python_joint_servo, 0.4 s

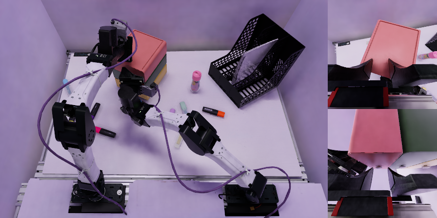R joints 58 150 122 28 60 90, 473 206 187, 100 -4 0, 0 0 -100, 46. L joints -10 107 97 -19 1 0, 538 209 246, 86 -16 -48, -18 -98 0, 50. Camera -171 25 972, 50 2 -86, 1 -100 -1
right.servo_j([1.005, 2.625, 2.129, 0.493, 1.052, 1.577])
right.gripper.move(0.046)
left.servo_j([-0.177, 1.872, 1.701, -0.333, 0.017, 0.001])
left.gripper.move(0.050)

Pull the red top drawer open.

right.servo_j([1.001, 2.605, 2.109, 0.508, 1.048, 1.581])
left.servo_j([-0.178, 1.882, 1.687, -0.395, 0.017, -0.004])
